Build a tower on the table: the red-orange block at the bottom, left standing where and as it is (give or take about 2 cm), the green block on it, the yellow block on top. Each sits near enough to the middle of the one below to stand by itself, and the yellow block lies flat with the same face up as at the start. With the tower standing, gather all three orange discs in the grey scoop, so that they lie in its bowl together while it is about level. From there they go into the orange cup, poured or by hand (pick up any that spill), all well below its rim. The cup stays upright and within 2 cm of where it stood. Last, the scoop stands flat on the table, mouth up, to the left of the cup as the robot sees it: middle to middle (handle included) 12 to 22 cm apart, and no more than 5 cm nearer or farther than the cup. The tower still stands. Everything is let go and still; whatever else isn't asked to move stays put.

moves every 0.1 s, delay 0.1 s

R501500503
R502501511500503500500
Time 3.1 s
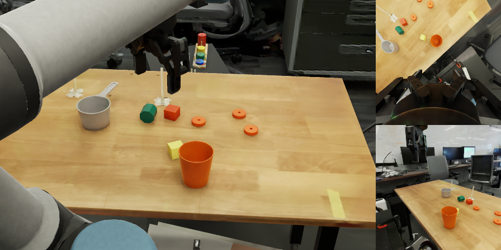C534 R489612447500600499568499427085

R505504523500507500500
R507507538500512500500
R509512555500517500500
R510518571500521500500
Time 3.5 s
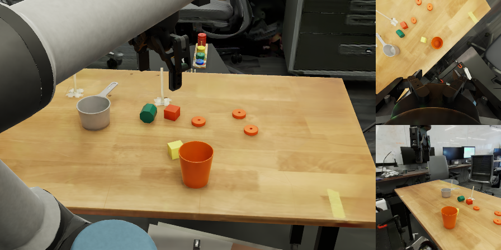C534 R490612452500600499564499424085

R509527585500525500500
R506536597500528500500
R501547605500531500500
R495558611500532500500
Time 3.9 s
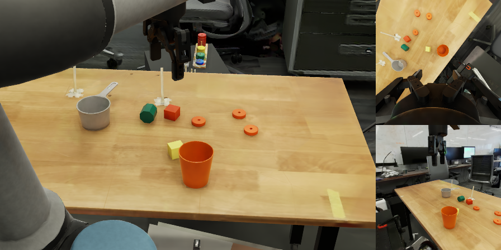C534 R493618471500600499548499412085

R489569613500533500500
R488557586500526500500
R483564584500526500500
R478571581500526500500
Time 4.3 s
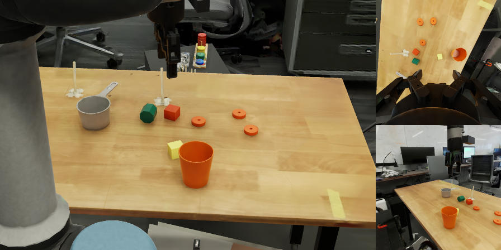C534 R491631496500600499524499403085

R473580582500527500500
R469586579500527500500
R467586572500525500500
R468580561500523500500
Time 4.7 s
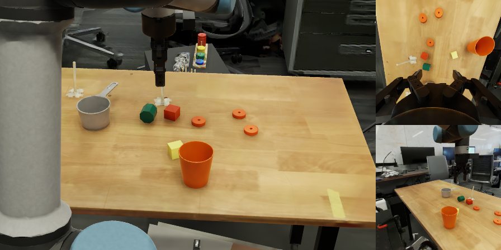C534 R485649515500600500502500400085

R471568548500519500500
R477552534500514501500
R484535521500509501500
R490521511500505501500
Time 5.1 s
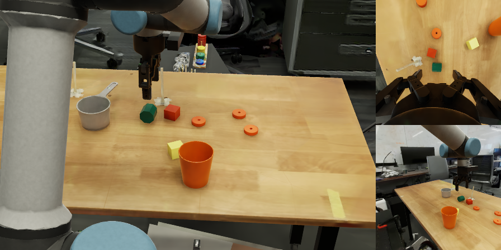C534 R479665528500600500486500401085

R494512505
R497506502
R498504500
R498503500
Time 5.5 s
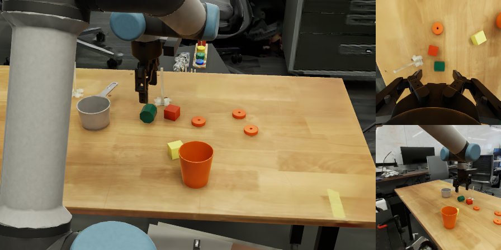C534 R477669530500600500483500402085

R498502500
R499502499
R499501499
hold
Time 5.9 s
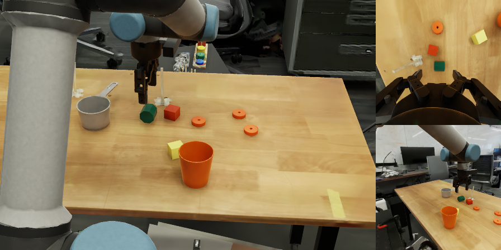C534 R477669530500600500482500402085

hold
R500505499500500500473
R500509498500500500473
R500513497500500500473
R500517496
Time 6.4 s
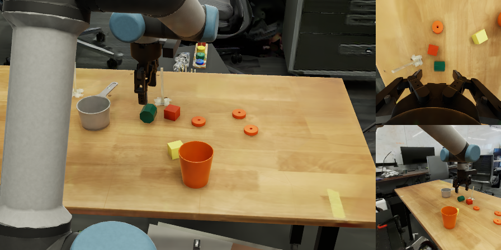C534 R476670530500600500483500402080

R500518496500500500483
R501519496
R501520496
R501520496
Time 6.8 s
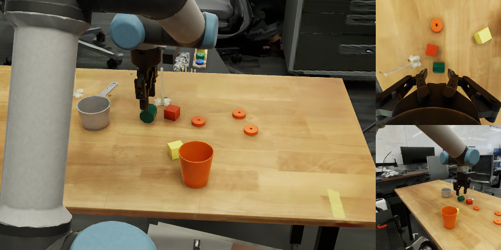C534 R476674529500600500483500402058

R501520497
R501520498
R501519498
R501518499
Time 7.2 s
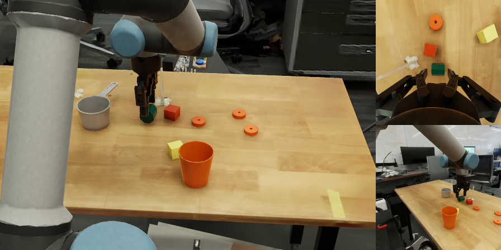C534 R476678529500600500483500402058

R501515499
R501512499
R501509499
R501506498
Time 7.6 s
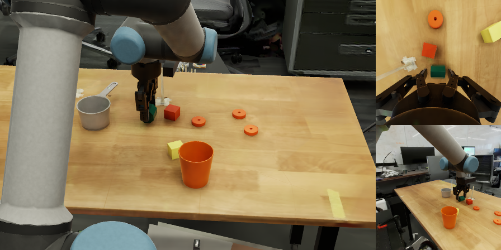C534 R476682529500600500483500402058

R501504498
R501503498
R501502499499500500460
R501501499499500500460
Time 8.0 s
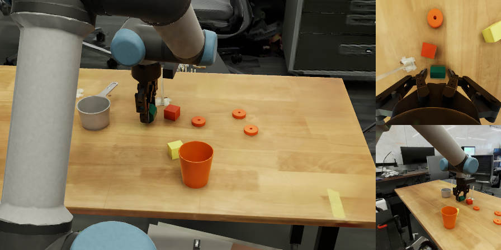C534 R476683529500600500483500402058

R501501499499500500460
hold
R502499500500500499460
R502499501500500499464
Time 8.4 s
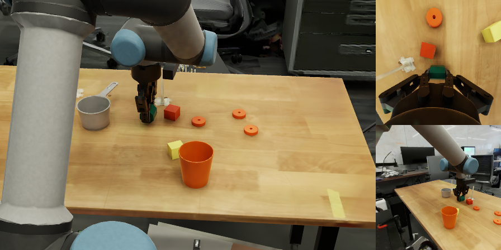C534 R476683528499600499483499402036

R502499501500500499464
R501499501500500500464
hold
hold
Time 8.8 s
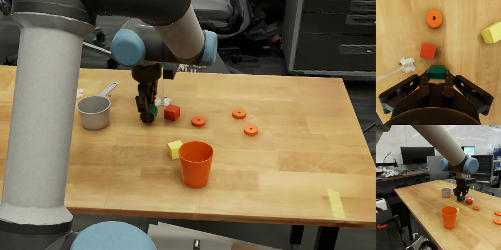C534 R477683528500600499483499402036

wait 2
R500496500
R500493500
R500485500
R501477500
R510464502
R519454504
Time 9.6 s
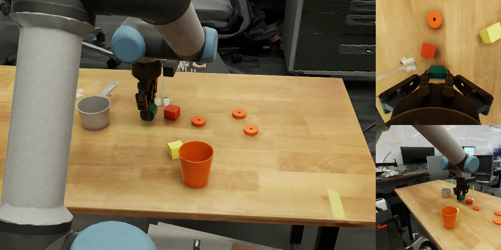C534 R477681528500600499483499402036

R532448506
R543446508
R544452508
R542459508
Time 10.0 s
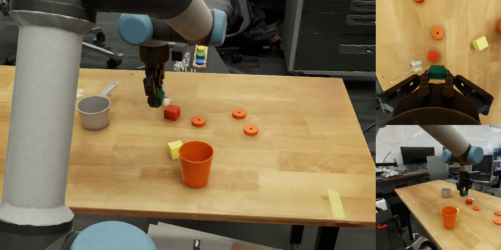C534 R483670530499600499483499402036

R530470505
R520480504
R511487502
R505492501
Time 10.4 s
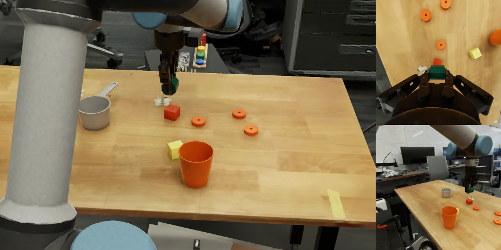C534 R491663531499600499483499402036

R502494501
R501495500
R501496500
R500497500
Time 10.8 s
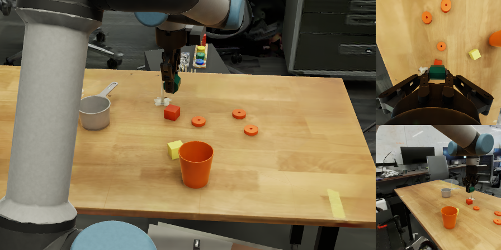C534 R492662531499600499483499402036

hold
hold
hold
hold
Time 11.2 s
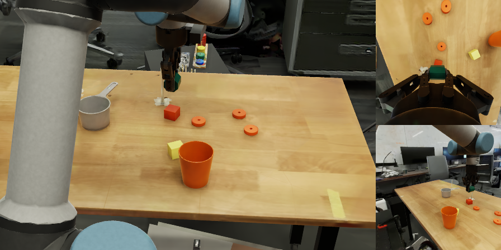C534 R492661532500600500483500402036

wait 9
R500506500
R500510500
R500514500
R500517500
R499518500
R499519500
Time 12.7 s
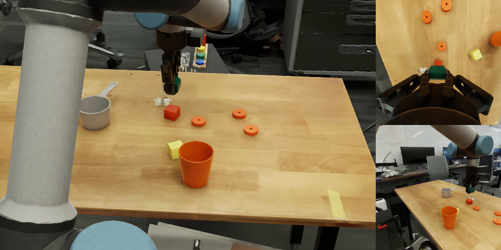C534 R492664532500600500483499402036

R499519500
R499519500
R500519500
R500519500
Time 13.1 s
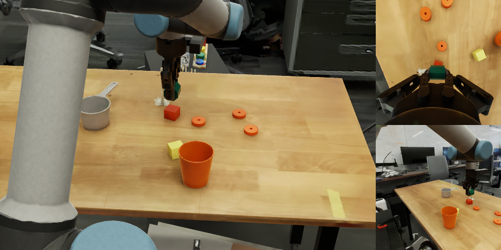C534 R492668532500600500483499402036

R500518500
R500517500
R500514500
R500511500
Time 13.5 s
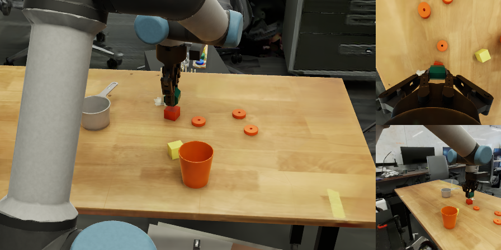C534 R492672532500600500483499402036

R500508500
R500506500
R500504500
R500503500
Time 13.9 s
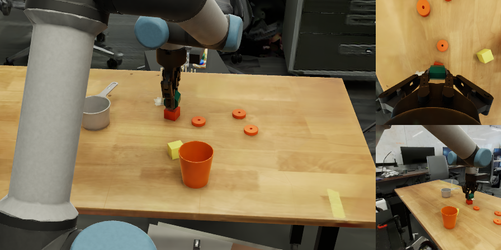C534 R492674532500600500483499402036

R500502500500500500522
R500501500500500500522
R500501500500500500522
R500500500500500500522
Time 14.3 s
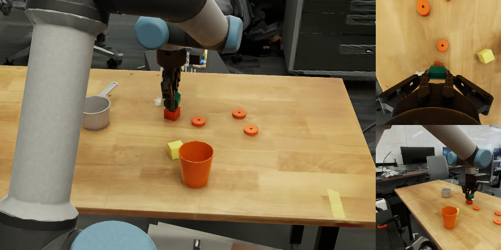C534 R492675532500600500483500402036

R500500500500500500522
R500500500500500500507
hold
hold
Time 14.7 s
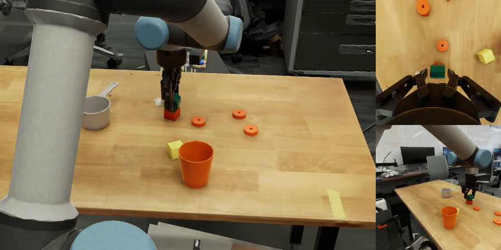C534 R492675532500600499483499402058

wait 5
R500496500
R500491500
R500480500
R500469500
R501461495501509499500
R501457490501518499500
R501465490501517499500
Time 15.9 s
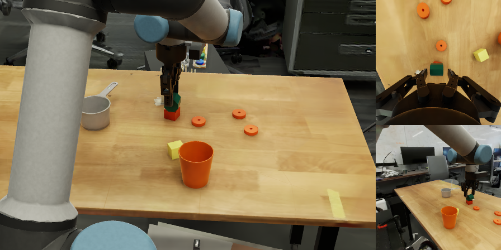C534 R492670531500600499481499402058

R502475492501514500500
R502484495501508500500
R502490497500504500500
R502493499
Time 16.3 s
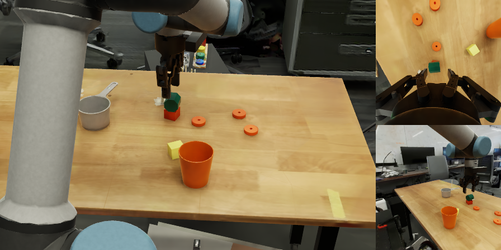C534 R492664529500600499469499405058

R502495499
R502496500
R502496501
R502497502
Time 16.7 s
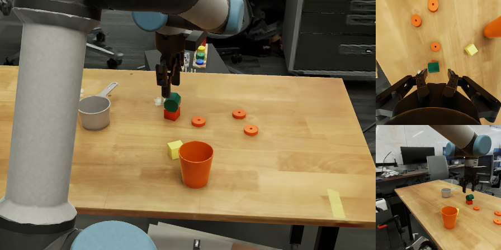C534 R492663528500600499468499405058

R501498502
hold
hold
hold
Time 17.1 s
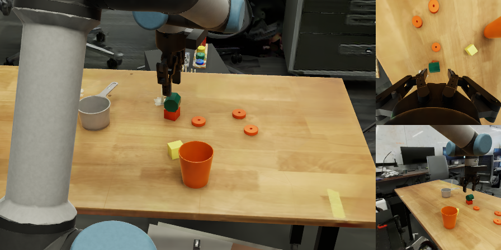C534 R492662529500600499468499405058

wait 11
R500502497500502500500
R502503489500507500500
R504506478500515500500
R507507465500524500500
R509509452501533500500
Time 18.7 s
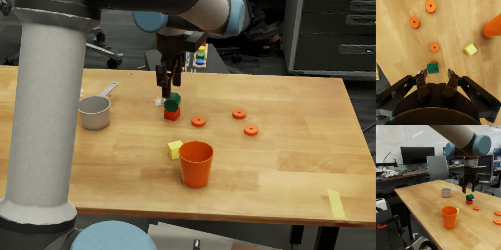C534 R492664527500600499463499407058

R510511441501540500500
R510513433501545500500
R508514428501547500500
R506515428500547500500
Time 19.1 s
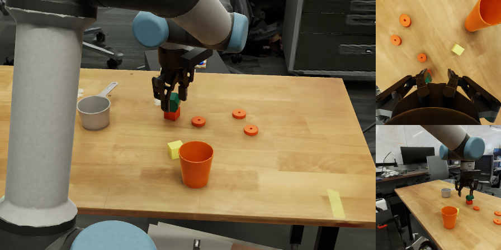C534 R494667514500600499437499422058

R504514432500543500500
R502512441500537500500
R501508455500528500500
R501505471501519500500
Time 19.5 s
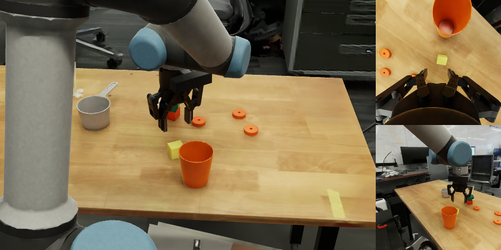C534 R496671498500600499414499449058

R501502483501511500500
R501500491501506500500
R501499496501503500500
R501498498
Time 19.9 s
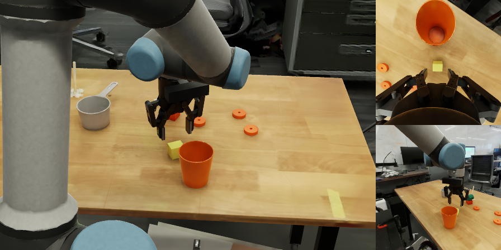C534 R496672492500600499408499460058

R501498499
R501498499
R501498500
hold
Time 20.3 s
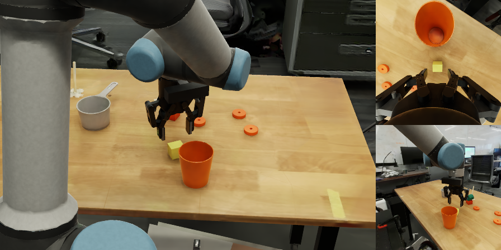C534 R496672492500600500408500461058

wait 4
R500505500
R500509500
R500514500
R500517499
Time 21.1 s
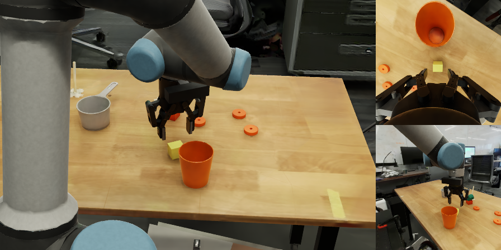C534 R496672492500600500408500461058

R500520499
R500521498
R500521498
R500522498
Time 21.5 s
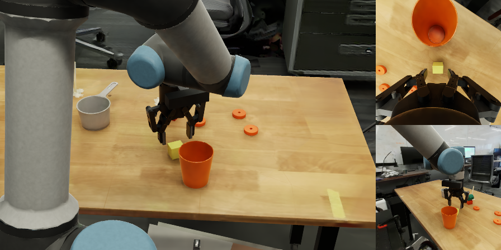C534 R496676492500600501408500461058

R500520499
R500519499
R500516499
R499513499
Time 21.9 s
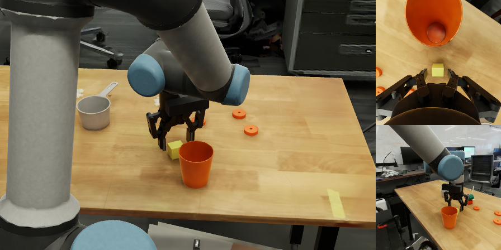C534 R496680492500600501408500461058

R499510499
R499508499
R499506499
R499505498
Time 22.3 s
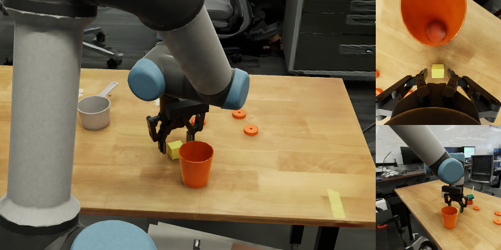C534 R496682492500600501408500461058

R499504498499500500460
R499503498499500500460
R499503499499500500460
R500502499
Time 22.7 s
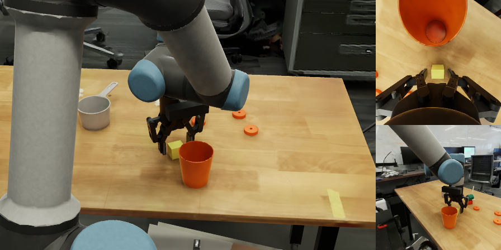C534 R496683492500600500408500461053

R499501499500500500460
R500500500500500500467
R500500500500500500468
R499500500500500500468
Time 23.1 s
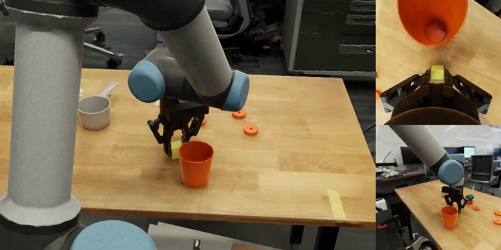C534 R496683492500600500408500461032

R499500500500500500468
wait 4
R500496500
R500492500
R499484503
R499476507
R498465524
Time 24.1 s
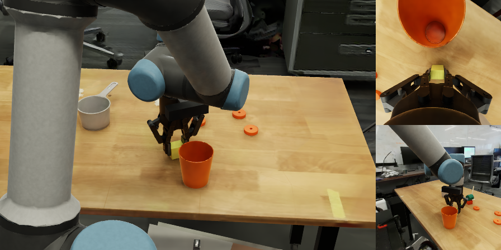C534 R496682491499600499408499461032

R497457540
R496451555
R495447565
R495446570
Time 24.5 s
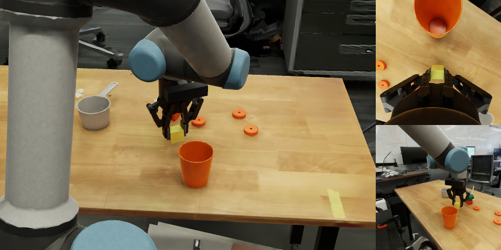C534 R495674499499600499408499461032

R494445572
R495457556
R495458556
R495458556
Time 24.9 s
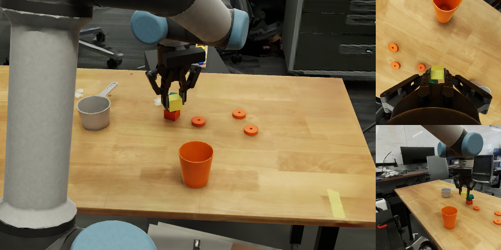C534 R494662515500600499408499461032

R495460553
R496462550
R497472537
R498481525
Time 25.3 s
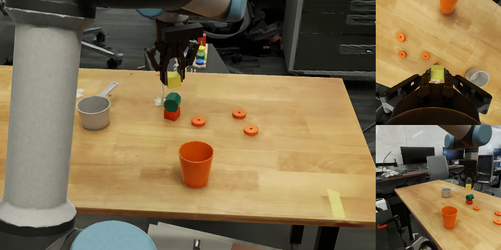C534 R493654527500600499408499461032

R498488514
R499493508
R499495504
R499496503
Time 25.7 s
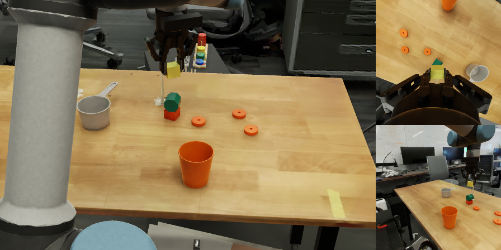C534 R492650531500600500408499461032

R500498501
hold
hold
hold
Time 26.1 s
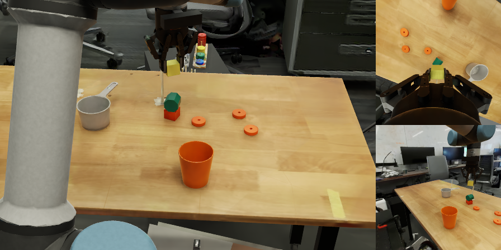C534 R492650532500600500408500461032

hold
R500505499
R500510499
R500514500
R500517500
R500519501
R500520501
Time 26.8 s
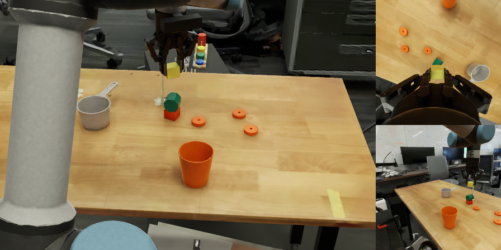C534 R492652532500600500408500461032

R500521501
R500521501
R500521500
R500521500
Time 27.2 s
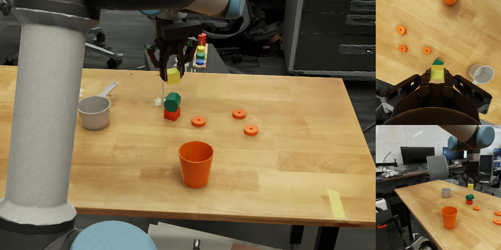C534 R492656532500600500408500461032

R500522499
R500522499
R500520499
R500519499
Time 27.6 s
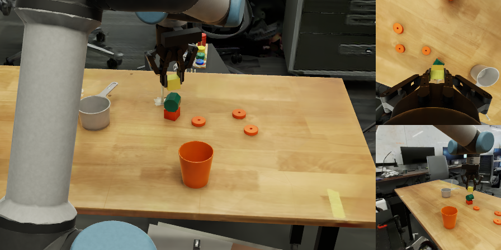C534 R492661532500600500408500461032

R500516499
R500513499
R500510499
R500507499
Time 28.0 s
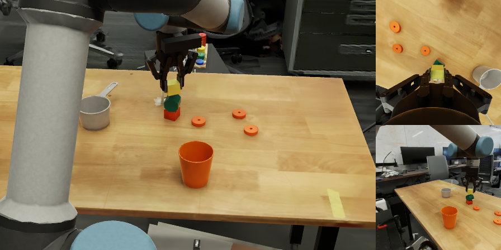C534 R492664532500600500408500461032

R500505499
R500504499
R500503499499500500522
R500503499499500500522
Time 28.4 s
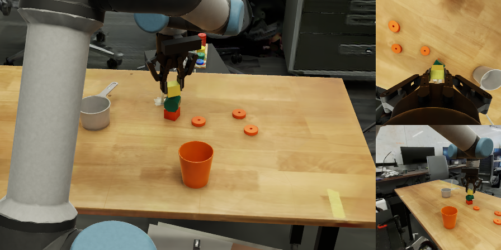C534 R492665532500600500408500461032

R500502499499500500522
R500501500500500500522
R500500500500500500521
R500499501500500500506
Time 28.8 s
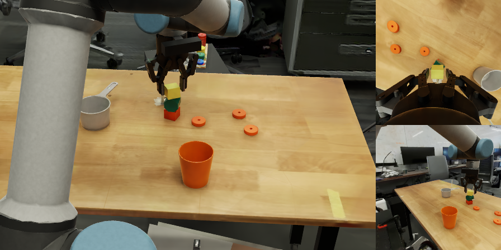C534 R492666532500600500408500461051

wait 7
R500496500
R500493500
R500485499500499500500
R500476499500497500500
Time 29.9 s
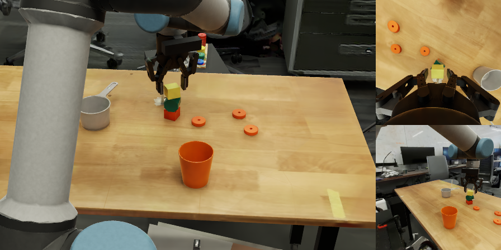C534 R492666532500600499408499461054

R511465495501489500500
R522457490501481500500
R529458488501474500500
R533461486501470500500
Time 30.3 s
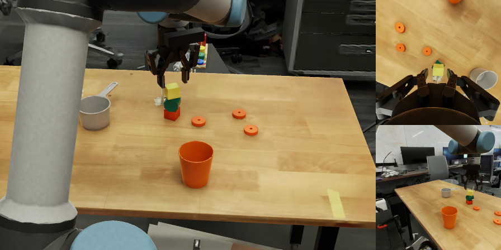C534 R494659531500600499411499454054

R526471489501476500500
R518480492501483500500
R511488496501491500500
R506492498501495500500
